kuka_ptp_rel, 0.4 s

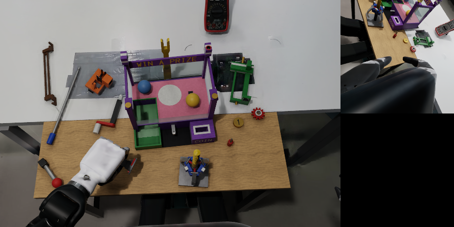R joints 3 -110 59 -48 22 -5 -72, 269 -339 212, 54 61 -58, 84 -35 42, 21, tips -6 89 168, -6 136 176, -16 97 119, -34 98 119, -51 98 109. L joints -22 37 -28 -37 62 13 -47, 370 133 62, 26 -18 -95, 82 -48 31, 17, tips -13 97 169, -14 141 176, 1 103 122, 22 107 121, 38 110 118. Camera 149 -7 872, 40 1 -92, -3 -100 -3

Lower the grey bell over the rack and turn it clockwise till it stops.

R: GRIP(26.7)
L: PTP_REL {A1 12.27, A2 -1.22, A3 -1.76, A4 3.38, A5 30.65, A6 -5.23, A7 23.63}
L: GRIP(0.0)
